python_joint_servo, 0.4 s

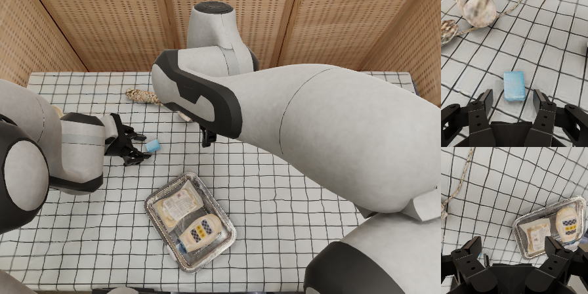R joints 20 18 10 -110 12 116 47, 466 73 191, -29 10 -95, -89 -39 23, 85. L joints 11 23 1 -138 -80 142 104, 476 266 27, 27 -55 -79, -90 -44 0, 54. Camera 152 0 874, 37 3 -93, 7 -100 0
right.servo_j([0.354, 0.319, 0.179, -1.927, 0.201, 2.033, 0.814])
right.gripper.move(0.085)
left.servo_j([0.190, 0.404, 0.021, -2.412, -1.389, 2.480, 1.821])
left.gripper.move(0.054)

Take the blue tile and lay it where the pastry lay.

right.servo_j([0.357, 0.330, 0.178, -1.915, 0.200, 2.032, 0.816])
left.servo_j([0.195, 0.404, 0.018, -2.412, -1.390, 2.481, 1.823])
